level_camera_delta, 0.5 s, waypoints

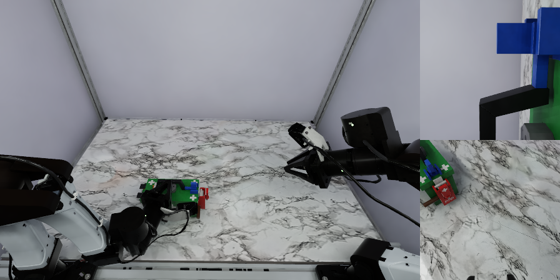R 213 390 359, -64 62 46, 60 2 80, 21. L -119 501 384, 27 1 96, -1 100 0, 9. Camera 643, 1 65 76, 100 -1 0

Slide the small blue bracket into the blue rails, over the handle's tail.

R553514483493526491501 L500500500500500500491
